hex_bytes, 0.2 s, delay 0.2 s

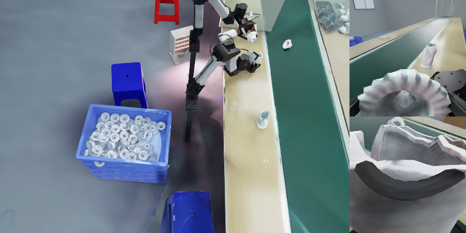R 566 1341 1109, 84 27 47, 52 -17 -84, 57. L 487 1151 1167, 34 0 -94, -94 -1 -34, 69. Camera 1389, 0 89 46, 100 0 0

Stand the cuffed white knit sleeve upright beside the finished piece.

99C86671E7F17D2B66D64800800800800800800B60
